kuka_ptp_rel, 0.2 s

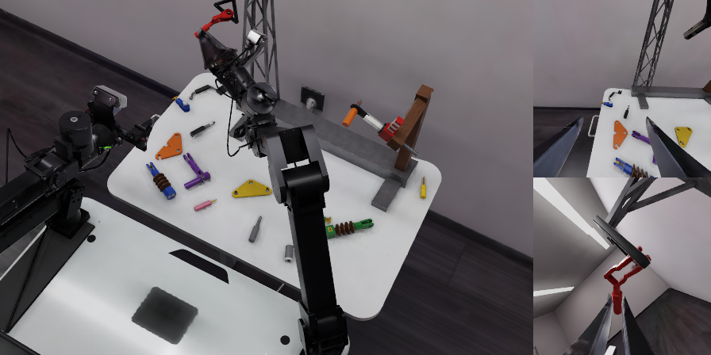R joints 46 128 83 80 -23 65, 365 161 392, 25 81 53, 72 20 -66, 12. L joints -6 8 1 -2 -2 -3, 250 281 202, 97 -8 -21, -7 -100 5, 88. Camera -399 -397 1233, 51 27 -82, 48 -88 0

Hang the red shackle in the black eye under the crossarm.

R: PTP_REL {A1 -0.56, A2 0.48, A3 0.66, A4 -0.02, A5 -0.49, A6 0.37}
R: GRIP(0.0)
